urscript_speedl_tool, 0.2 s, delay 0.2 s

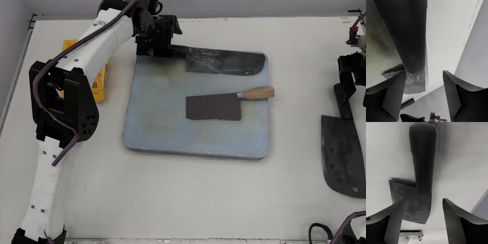R 438 669 380, 0 100 -4, 100 0 -4, 57. L -38 647 566, 24 87 42, 11 -46 88, 59. Camera 736, -2 90 43, 100 3 0

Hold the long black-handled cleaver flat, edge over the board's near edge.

speedl(in_tool([0.000, 0.001, 0.001, -0.03, -0.01, -0.01]), a=5) # right
rq_move(96) # right
speedl(in_tool([0.002, -0.002, 0.019, 0.00, 0.00, 0.00]), a=5) # left
rq_move(91) # left
